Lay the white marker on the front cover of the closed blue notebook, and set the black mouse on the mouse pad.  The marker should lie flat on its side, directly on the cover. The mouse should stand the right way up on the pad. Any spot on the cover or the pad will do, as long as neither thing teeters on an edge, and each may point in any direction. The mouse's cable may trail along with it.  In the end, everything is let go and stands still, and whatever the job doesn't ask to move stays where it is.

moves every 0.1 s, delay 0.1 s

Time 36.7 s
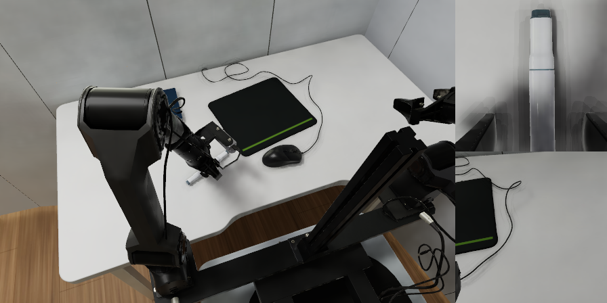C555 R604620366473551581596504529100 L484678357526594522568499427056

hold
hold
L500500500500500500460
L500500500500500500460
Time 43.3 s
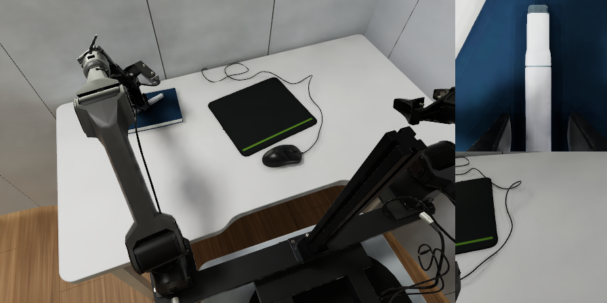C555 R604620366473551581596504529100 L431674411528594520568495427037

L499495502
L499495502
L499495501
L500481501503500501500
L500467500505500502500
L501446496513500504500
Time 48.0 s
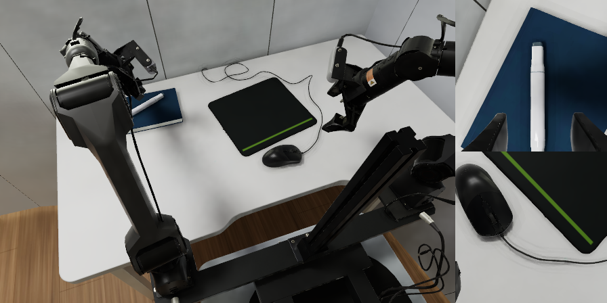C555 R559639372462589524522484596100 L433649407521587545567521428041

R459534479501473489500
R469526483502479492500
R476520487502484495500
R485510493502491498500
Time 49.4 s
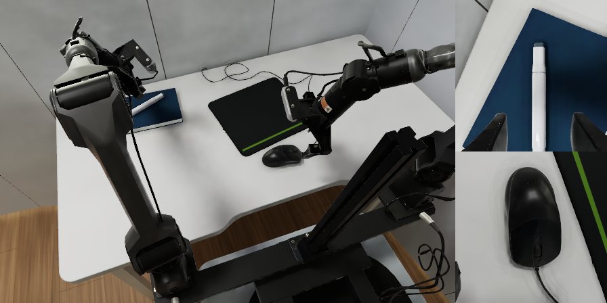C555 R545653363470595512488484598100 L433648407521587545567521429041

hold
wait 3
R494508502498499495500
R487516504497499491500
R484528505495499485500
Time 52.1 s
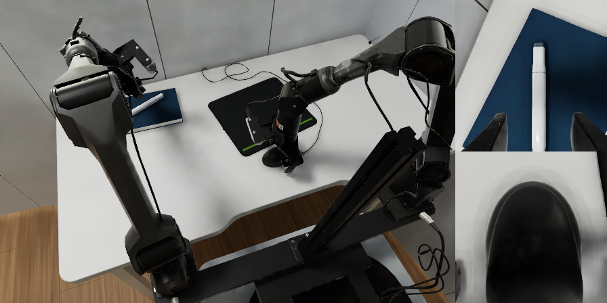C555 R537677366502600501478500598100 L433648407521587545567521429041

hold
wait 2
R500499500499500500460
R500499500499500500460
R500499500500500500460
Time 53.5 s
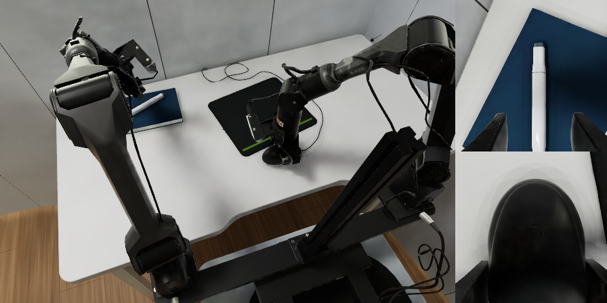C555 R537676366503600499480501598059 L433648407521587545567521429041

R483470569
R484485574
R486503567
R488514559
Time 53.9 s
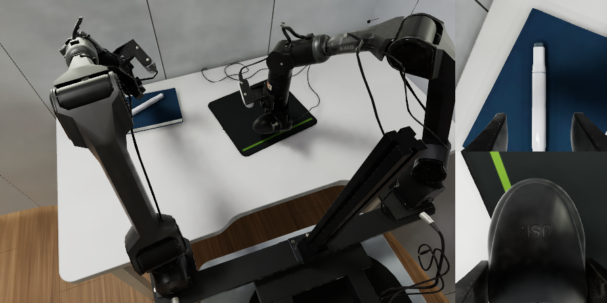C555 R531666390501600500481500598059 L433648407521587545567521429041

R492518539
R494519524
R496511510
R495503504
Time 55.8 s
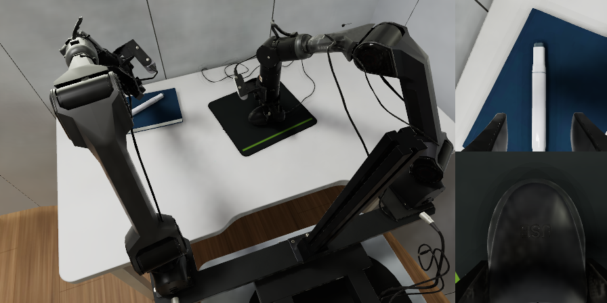C555 R529675403504600498480503598059 L433648407521587545567521429041

R497496501
R497496501
R498497501
R498497501
R498497501
R498497501
R498497501
R498497501
R498500501
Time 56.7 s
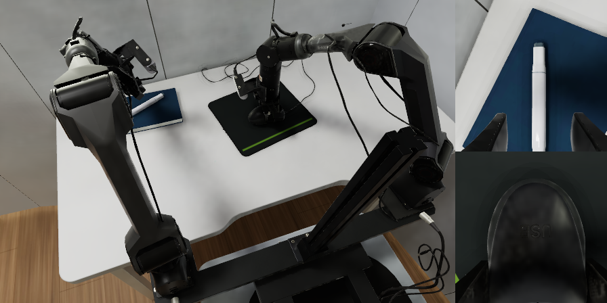C555 R529675403503600498479503598059 L433648407521587545567521429041

R498504501
R499505500
R499508500
R500510500
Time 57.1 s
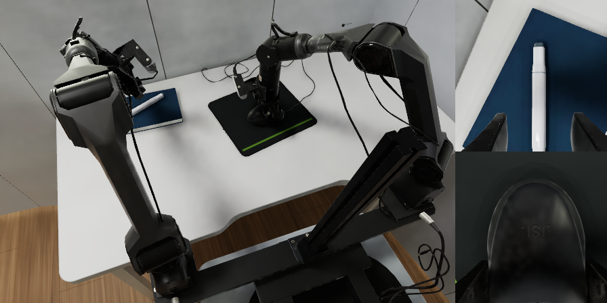C555 R528675404502600499479502598059 L433648407521587545567521429041

R501511499
R502512499
R502512498
R502512498
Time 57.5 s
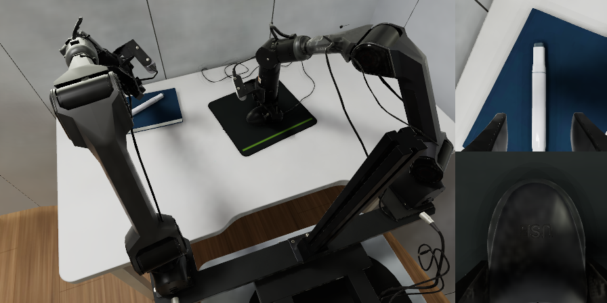C555 R528676404502600499479501598059 L433648407521587545567521429041

R502514498
R500500500500500500490
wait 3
R500502500500500500531
R500502500500500500531
R500502500500500500525
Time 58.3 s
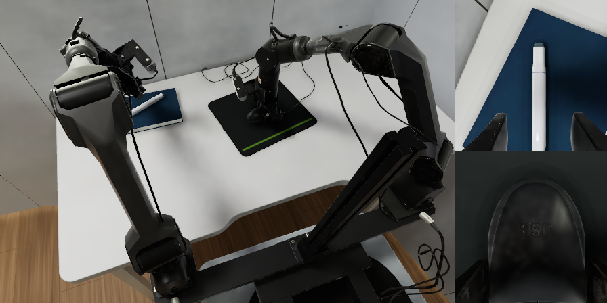C555 R528677404502600499479501598073 L433648407521587545567521429041

R500502500500500500505
hold
hold
hold
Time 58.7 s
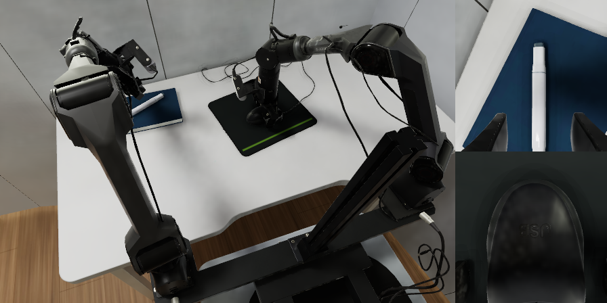C555 R527677404501600499479501598088 L433648407521587545567521429041

R502487499501500501500
R502473498502500502500
R506452495507500509500
R509436493512500515500
R512439490513500516500
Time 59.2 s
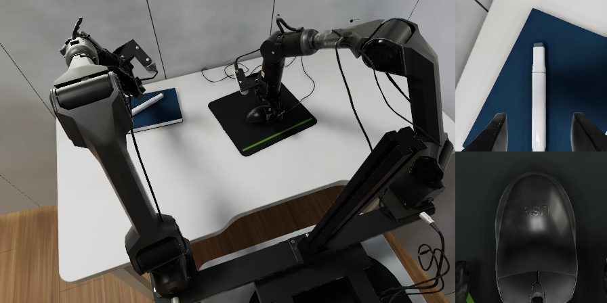C555 R529668404496600503479496598088 L433648407521587545567521429041

R510448491513500516500
R506470493508500510500
R503486495504500505500
R500495498
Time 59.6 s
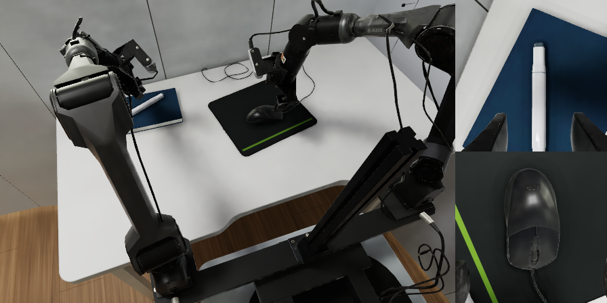C555 R531652401481597515481481596088 L433648407521587545567521429041

R500498498
R500497498
R500497498
R500497498
R500497499
R499497499
R499498499
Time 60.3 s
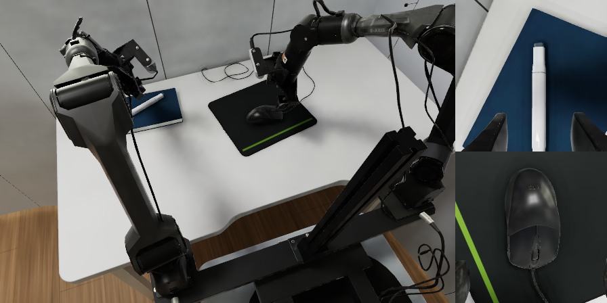C555 R532652401480597515481481596088 L433648407521587545567521429041

R500498499
R500498499
R500498499
R499498499
R500498499
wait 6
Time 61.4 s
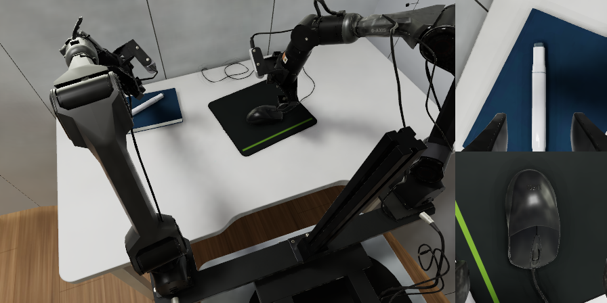C555 R532652401480597516481481596088 L433648407521587545567521429041

hold
hold
hold
hold
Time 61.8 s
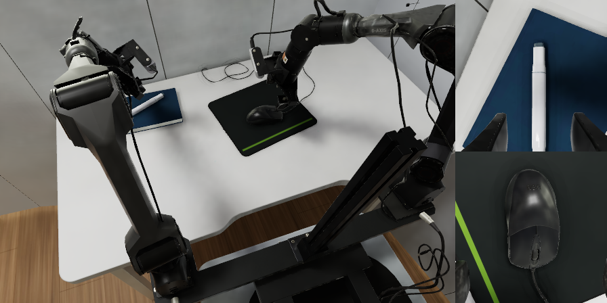C555 R532652401480597516481480596088 L433648407521587545567521429041

hold
hold
hold
hold
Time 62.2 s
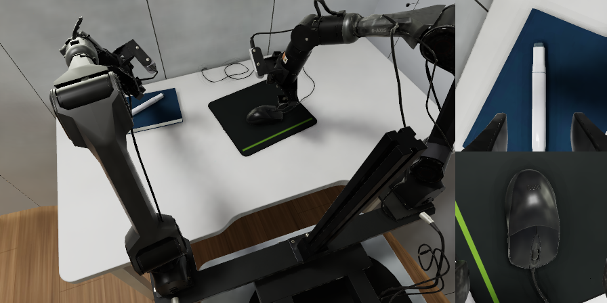C555 R532652401480597516481480596088 L433648407521587545567521429041

done
